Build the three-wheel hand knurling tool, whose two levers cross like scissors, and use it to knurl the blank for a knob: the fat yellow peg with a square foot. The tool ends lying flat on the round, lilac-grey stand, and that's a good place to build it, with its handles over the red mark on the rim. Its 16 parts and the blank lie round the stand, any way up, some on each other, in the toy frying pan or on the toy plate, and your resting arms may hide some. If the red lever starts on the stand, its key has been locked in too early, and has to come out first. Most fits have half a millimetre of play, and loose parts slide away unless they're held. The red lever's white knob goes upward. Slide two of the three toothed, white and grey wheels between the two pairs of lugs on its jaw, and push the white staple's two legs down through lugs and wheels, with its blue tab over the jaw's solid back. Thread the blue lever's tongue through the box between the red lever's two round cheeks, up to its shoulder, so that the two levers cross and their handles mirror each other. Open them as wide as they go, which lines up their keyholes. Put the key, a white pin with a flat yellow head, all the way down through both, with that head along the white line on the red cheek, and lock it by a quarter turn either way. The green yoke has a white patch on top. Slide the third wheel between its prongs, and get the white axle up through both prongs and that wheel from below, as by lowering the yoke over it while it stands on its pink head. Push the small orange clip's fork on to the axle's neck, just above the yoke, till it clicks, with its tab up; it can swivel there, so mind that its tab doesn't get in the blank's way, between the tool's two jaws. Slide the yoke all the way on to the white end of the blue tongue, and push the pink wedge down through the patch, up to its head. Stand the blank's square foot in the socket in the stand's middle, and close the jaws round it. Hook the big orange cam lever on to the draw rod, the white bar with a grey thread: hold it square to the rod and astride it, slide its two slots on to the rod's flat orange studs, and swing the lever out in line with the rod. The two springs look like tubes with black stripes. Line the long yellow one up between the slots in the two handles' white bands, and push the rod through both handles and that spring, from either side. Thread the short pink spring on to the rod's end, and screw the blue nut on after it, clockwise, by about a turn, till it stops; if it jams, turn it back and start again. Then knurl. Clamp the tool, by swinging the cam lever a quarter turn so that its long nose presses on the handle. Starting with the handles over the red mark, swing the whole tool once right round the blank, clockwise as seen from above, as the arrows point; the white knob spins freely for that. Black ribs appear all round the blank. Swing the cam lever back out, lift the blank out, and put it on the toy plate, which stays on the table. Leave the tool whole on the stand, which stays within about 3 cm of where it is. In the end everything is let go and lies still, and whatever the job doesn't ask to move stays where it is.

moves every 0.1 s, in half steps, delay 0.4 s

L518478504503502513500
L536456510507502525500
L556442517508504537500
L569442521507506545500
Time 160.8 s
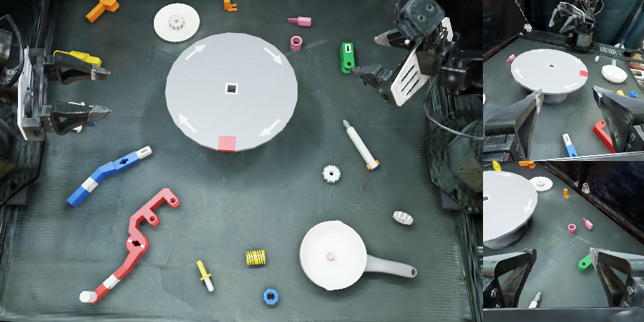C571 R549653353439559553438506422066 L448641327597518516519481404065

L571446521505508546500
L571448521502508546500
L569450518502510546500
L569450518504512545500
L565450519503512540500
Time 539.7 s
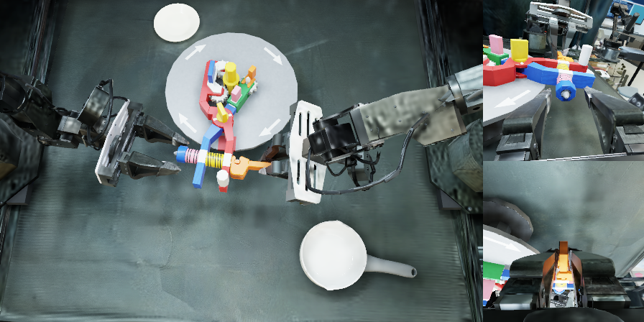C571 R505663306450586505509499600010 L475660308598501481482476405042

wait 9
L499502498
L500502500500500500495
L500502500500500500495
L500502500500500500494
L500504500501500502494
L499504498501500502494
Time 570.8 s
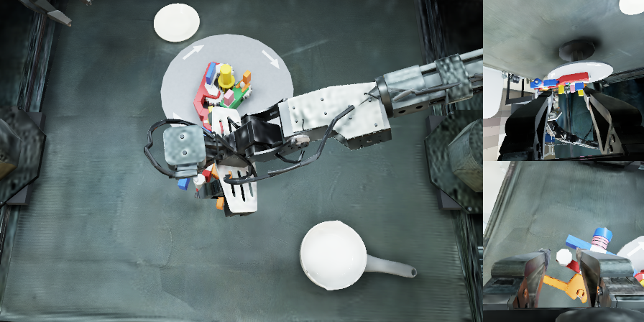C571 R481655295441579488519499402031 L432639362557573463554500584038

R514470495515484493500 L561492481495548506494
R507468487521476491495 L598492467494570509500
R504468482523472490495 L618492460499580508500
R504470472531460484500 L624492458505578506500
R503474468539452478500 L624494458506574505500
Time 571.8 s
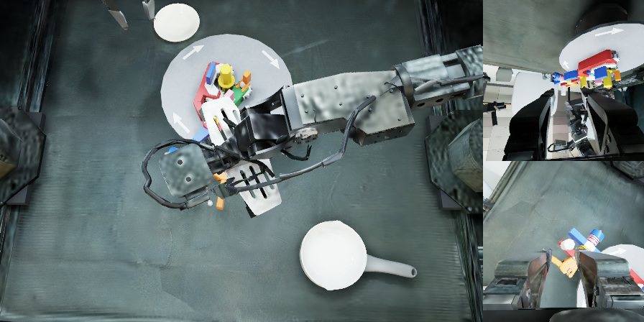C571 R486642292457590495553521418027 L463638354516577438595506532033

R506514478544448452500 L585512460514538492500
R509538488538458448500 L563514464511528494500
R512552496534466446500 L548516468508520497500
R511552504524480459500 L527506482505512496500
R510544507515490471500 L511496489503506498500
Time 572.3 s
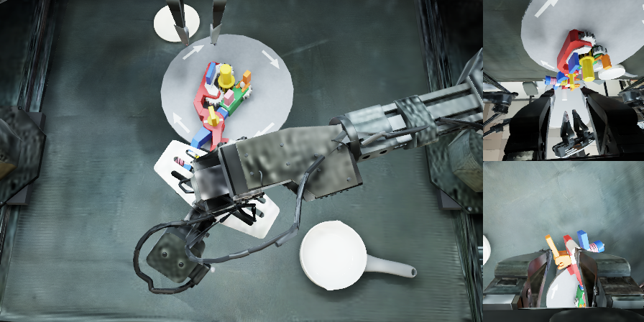C571 R487643287486598517589520459027 L485641346497582443600503498033

R506520505507496487500 L503490498
R504506499504498495500 L502488496
R500494497 L502488496
R500494497 L502488496
R502494499 L500488497
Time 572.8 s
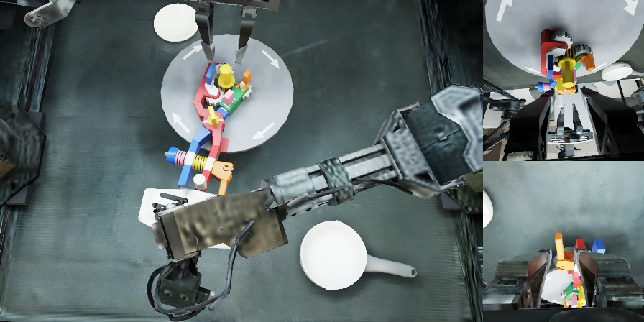C571 R488654288510594533597498475027 L491644342492583445599502489033

R502492499 L500494497
R500494497 L501492494
R500494497 L499494496
R500496497 L499494498
L498494501
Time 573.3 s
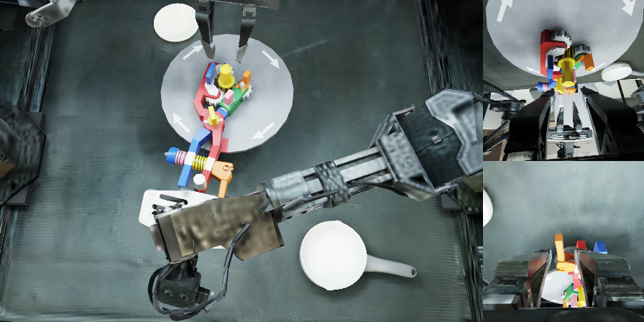C571 R488654288510594533597498475027 L491644342492584446599502489033

hold
L500496500
hold
hold
hold
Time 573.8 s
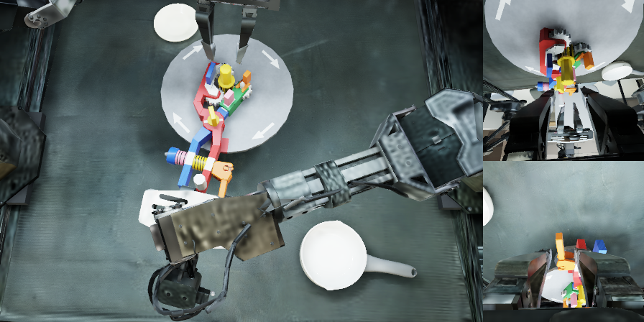C571 R488653288510594533597498475027 L491643342492584446599502488033

R502512503500494500500
R504524505500490500500
R504528509500490500500
R506524511500492503500
R505522514
R507522515
R504508512
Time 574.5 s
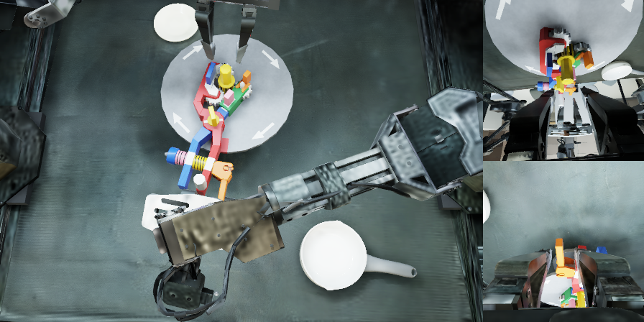C571 R489658289510594534598497479027 L491643342492584446599502488033

R503496510
R501490512
R502488509
R502488509
R502492509
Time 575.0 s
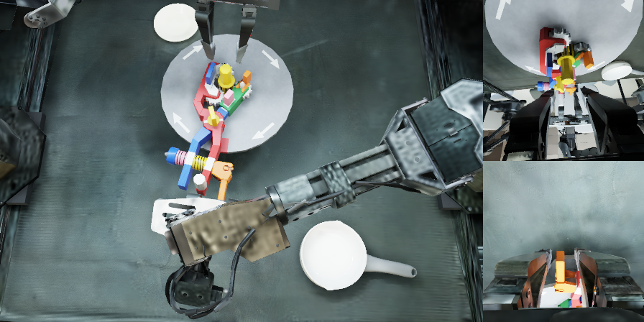C571 R489664289508594534599497483027 L491643342492584446599502488033

R500494510
R499498506
hold
hold
hold
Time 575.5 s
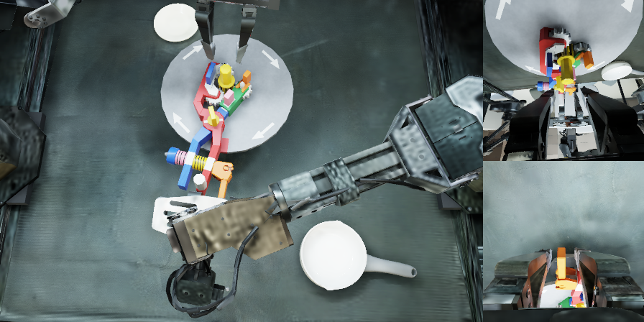C571 R490663290508594534599498483027 L491643342492584446599502488033

hold
R503500498
R506500498
R506502498500500500473
R503504498500500497473
R502504499500500497487
R500502497500500500491
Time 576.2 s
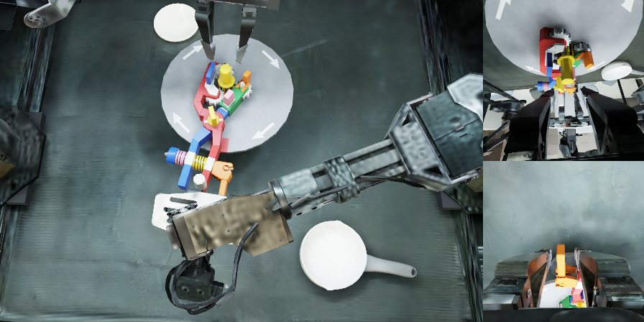C571 R490663291508594534598499482027 L491643342492584446599502488033

R498502497500500500491
R498502497500498500491
R499502496
R498502497
hold
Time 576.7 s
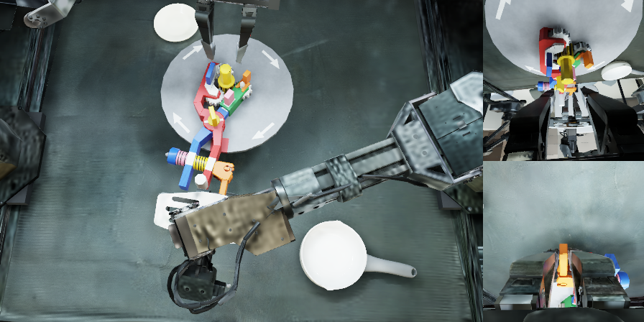C571 R490663291508594534598498482010 L491643342492584446599502488033

hold
hold
R500504497
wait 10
R507500500500484500491
R516502498500466500491
R523500497500456500491
R523498497498454501491
R523496497498452501491
R524498502498452501491
R524498502498452501491
R522498503500452500491
R522498506500452500491
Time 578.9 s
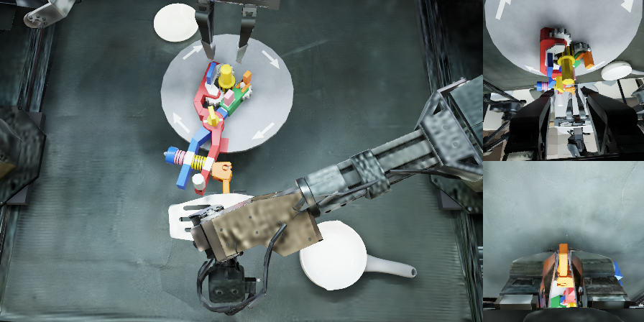C571 R493663291498593536599498512010 L491643342492584446599502488033

R522500506500452500491
R522500509498454501491
R523498510498454501491
R524498515498454501491
R527500515497454500491
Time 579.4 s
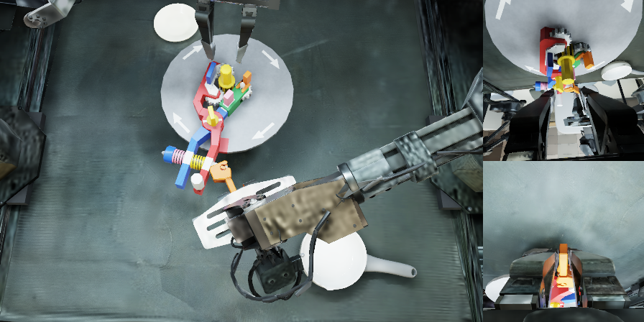C571 R497663293485593532587497549010 L491643342492584446599502488033

R528500517497454500491
R529500521498456501491
R527500519498458501491 L501512494
R523500520498462501491 L500522487499500498500
R519502515497472500491 L500524487
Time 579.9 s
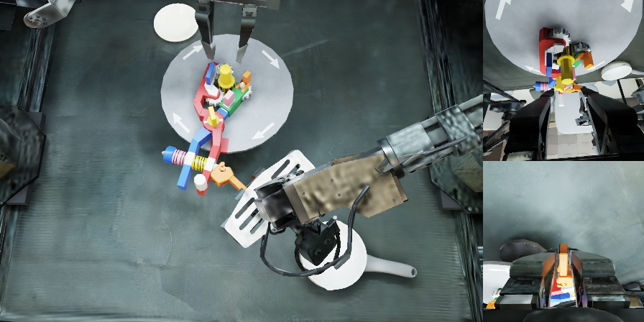C571 R501663296474594524563498578010 L491643342492584446599502488033

R518502517499474498491 L499522488
R518504517499474498491 L499520488
R516504518500474500491 L499520488
R513504513500484500491 L498514491
R510504513499484498491 L498512494
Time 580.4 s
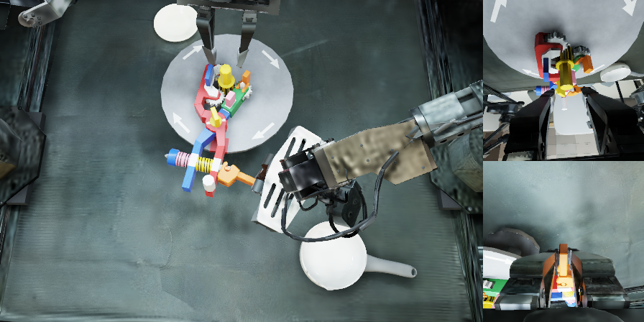C571 R504662299468594515537498593009 L492646341494584446599501490033

R511506514499478498491 L497512492
R511504517497476500491 L497518492
R508504514497484500491 L497512492
R507504510 L496506495
R506506505 L496502495
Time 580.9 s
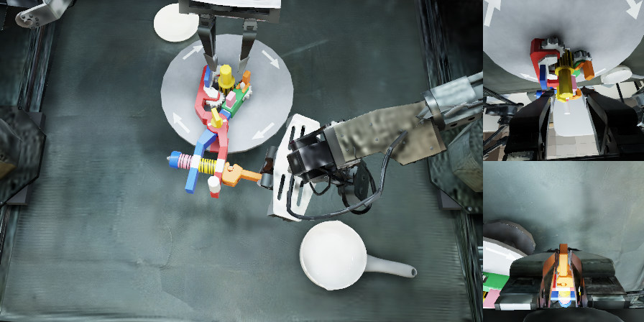C571 R506662301466594509519498598009 L492649340494584446599501490033

R506506505 L496502495
R506506505 L496502495
R506506505 L498502497
R504504505
R501502504
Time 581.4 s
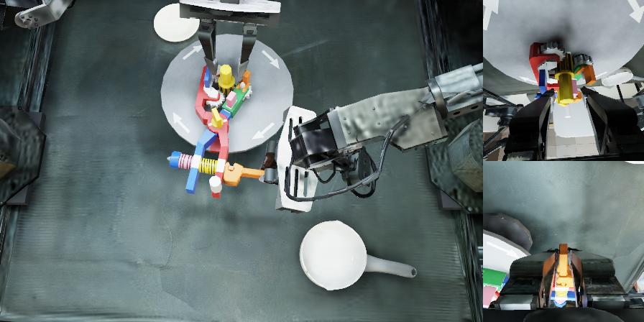C571 R506662302465594505512499599009 L492651340494584446599501490033

R502502503
R501502504
hold
hold
hold
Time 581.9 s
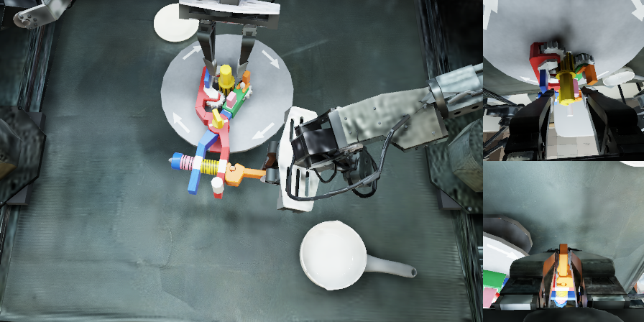C571 R507662302465594505512499599009 L492651339493584446599501489033

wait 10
L500500500502500499467
L500500500502500499467
L500498500500500500482
L500498500500500500483
L502500499500500500483
L502498499500500500483
hold
hold
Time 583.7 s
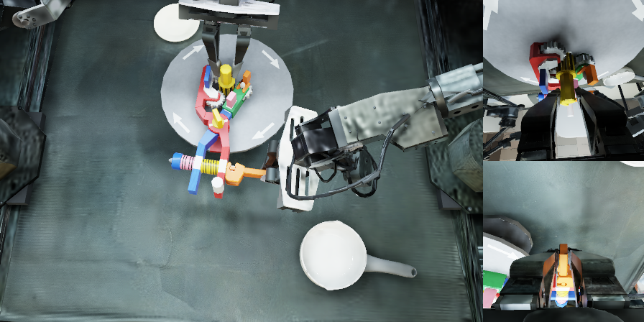C571 R507662302466594505512499599009 L492651339493584446599501489018

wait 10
R500502503 L500492500
L500482500
L500468500
L500458500
L500456500
L500462500
L500472500
L498482501
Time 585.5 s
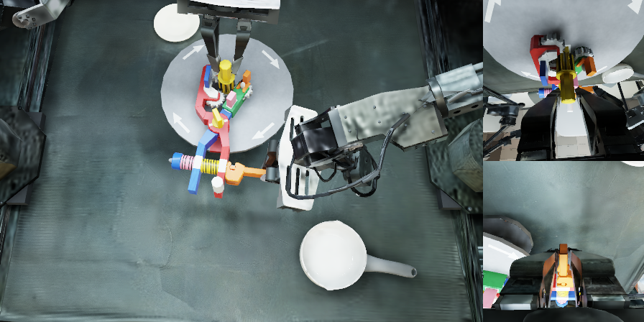C571 R507662303466594505512499599009 L492645339494584446599500489018

L498488501
L500490503
L500490500
L498492501
L498492501
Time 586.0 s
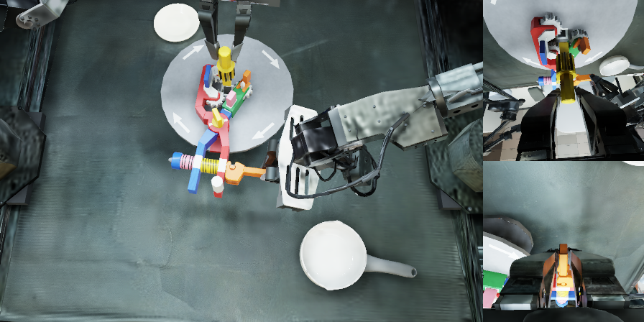C571 R507662303465594505512499599009 L492637339494584447599499489018

L498494501
hold
L500504503
L501506502
L501506502
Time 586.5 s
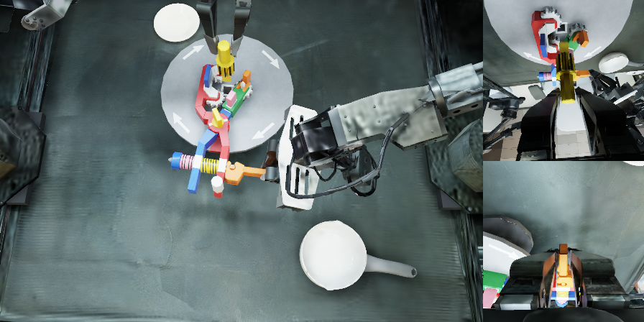C571 R507662303465594505512499599009 L492634339494584447599499488018

L498508501
L497508502
L500508503
L498506501
L501506502
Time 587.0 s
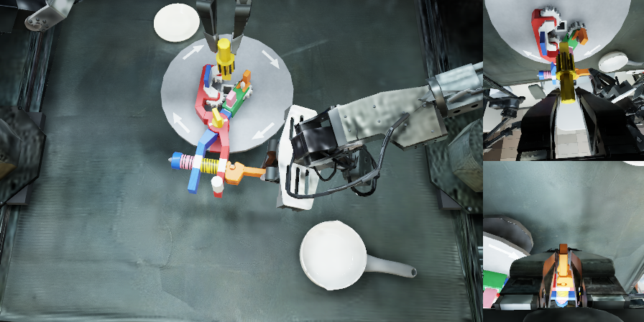C571 R507662303465594505512499599009 L492633339494584447599499488018

hold
hold
hold
hold
hold
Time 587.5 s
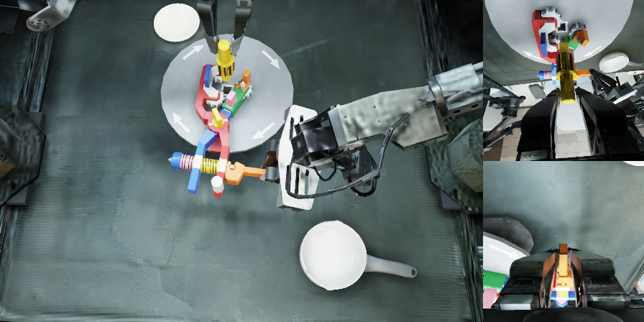C571 R507662303465594505512499599009 L492634339493584446599500488018

L494486522512510483490
L490474546526522468490
L481472560536540462490
L470478566543550464490
L462492562545558473490
L459500559545562480490
L453508556543564490490
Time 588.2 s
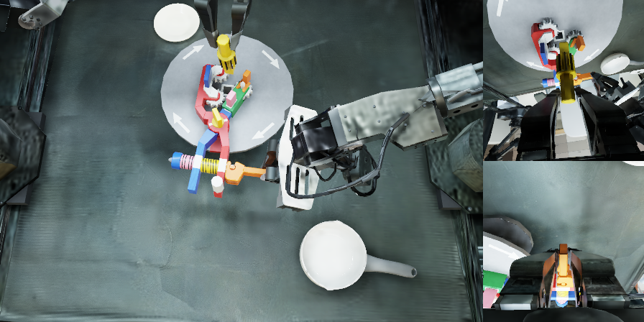C571 R507663303465594505512499599009 L491634343497589454597491477018

L450514553540566497490
L452514546530550503490
L456512538519534505490
L473504523510516503490
L485498514506506501490
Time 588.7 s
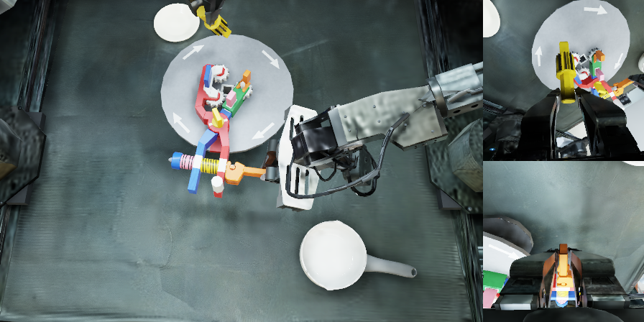C571 R507663303465594505512499599009 L482635357497599487568493428018

L493494510
L493492508
L495492506
L495492506
L496494505
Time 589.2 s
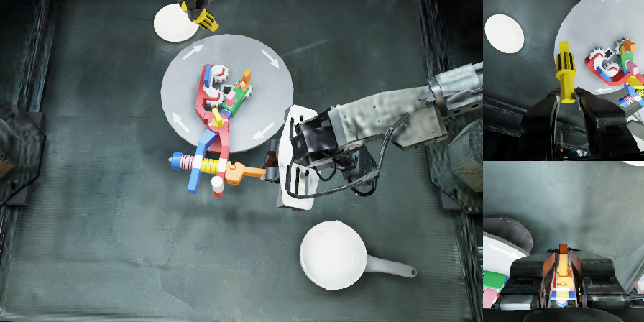C571 R507663303465594505512499599009 L477637361493600495557500418018

L496498505
hold
hold
hold
hold
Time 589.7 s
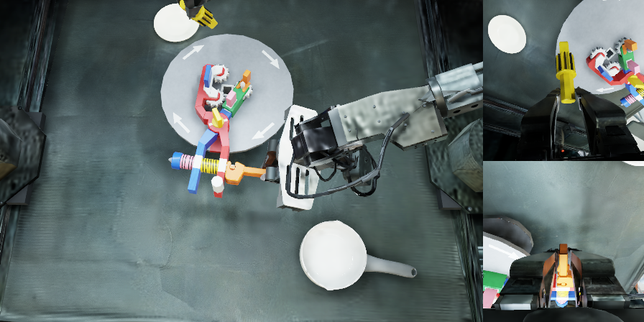C571 R507663303465594505512499599009 L477636361493600496557500418018

R498498501500500500521 L485504519485506487490
R501500502500500500521 L471508537471512475490
R509472498500500500516 L460514553458512459490
R517448499 L462520552453512448490
R530422497 L474522538453510435490
R535410493 L480522530457506430490
R543408490 L485524524464494427490
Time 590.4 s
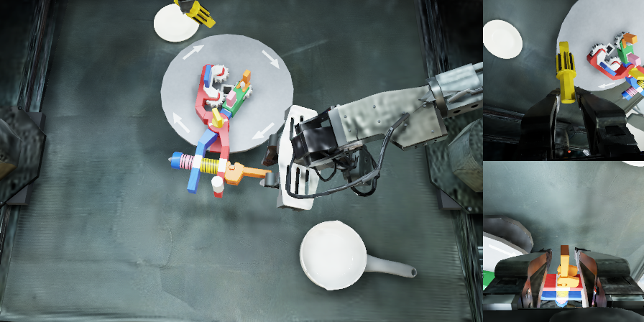C571 R507662303466594505512499599029 L472638367505598482549481415018

R547412489 L487522523469486423490
R543428490 L490522523477474424490
R534440492 L491522524483464425490
R516462491 L494526525493454432490
R504480492 L492528526498448438490
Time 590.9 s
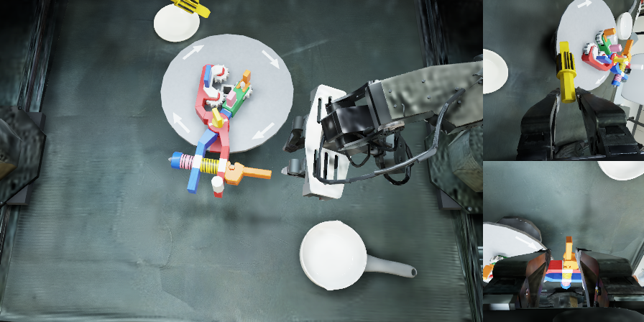C571 R517646304466594506513498599029 L465643375551573455522438425018

R497490490 L491534527510440450490
R496490491 L487538530518434458490
R494492492 L484546532529434475490
R494492492 L482554532534434489490
R495494494 L482560529539442508490
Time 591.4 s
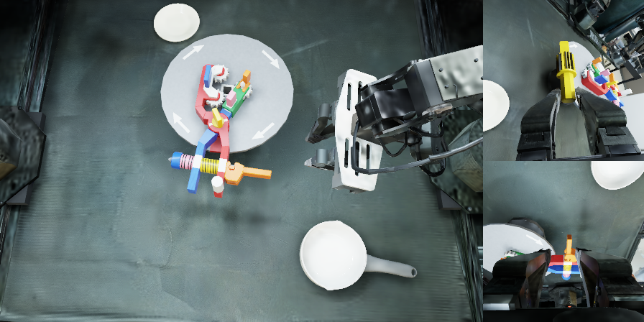C571 R522639304466594506513498599029 L462649380591536478510431428018

R499498496 L485566519540450522490
L485576517538458536490
L485584514532464546490
L489590511522474551490
L490596507512480551490
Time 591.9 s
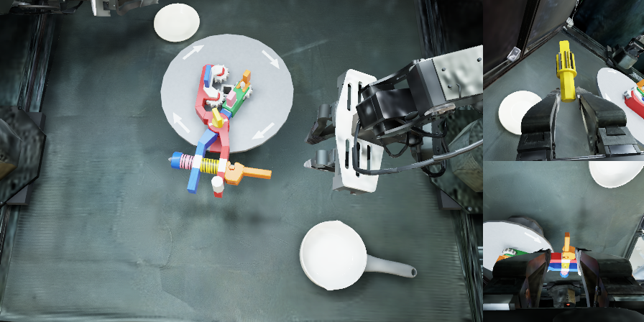C571 R521638303465594505512499599029 L458658388591528532541459418018

L496592501502488542490
L503576500497492530490
L506546501497496515490
L506526498496498505490
L507516500
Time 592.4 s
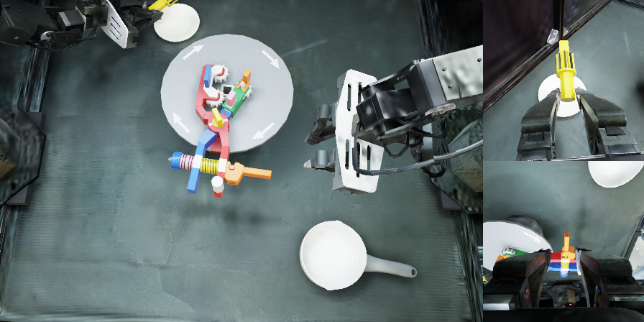C571 R521638303465594505512499599029 L455675391569547555563498423018

L509512498
L509512498
L509512498
L506508498
L504504499
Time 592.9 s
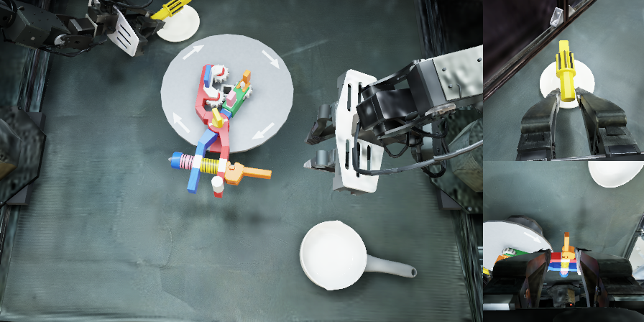C571 R521638303465594505512499599029 L455679391564552556565502424018

hold
hold
hold
hold
L498510501500504500490
